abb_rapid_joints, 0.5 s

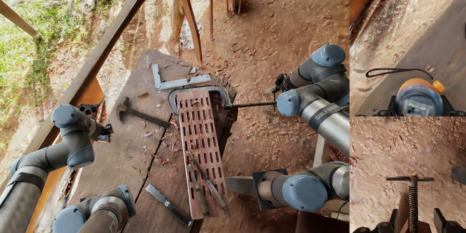R joints -81 -83 -129 -58 90 102, 398 -471 117, 0 0 -100, -100 5 0, 50. L joints -75 -77 -144 -50 90 2, 325 348 60, -1 0 -100, 22 -97 0, 59. Camera 113 40 897, 30 -4 -95, -13 -99 0
T_ROB_R: MoveAbsJ [-80.9,-83.2,-128.8,-57.9,90.0,101.6], vmax, fine, tool0;
T_ROB_R: g_MoveTo 50.5;
T_ROB_L: MoveAbsJ [-75.0,-77.1,-143.6,-49.6,90.0,1.7], vmax, fine, tool0;
T_ROB_L: g_MoveTo 59.1;

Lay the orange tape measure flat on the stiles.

T_ROB_R: g_MoveTo 50.3;
T_ROB_L: MoveAbsJ [-75.0,-74.5,-141.7,-54.0,90.0,1.7], vmax, fine, tool0;
T_ROB_L: g_MoveTo 18.7;
